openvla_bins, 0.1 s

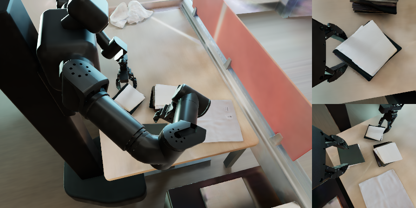R 36 96 1074, -21 38 90, 90 43 3, 60. L -195 -102 1446, 1 69 73, -99 8 -6, 81. Camera 1122, 0 -59 -81

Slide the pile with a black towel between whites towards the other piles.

128 128 128 128 128 128 146 128 128 128 128 128 128 196
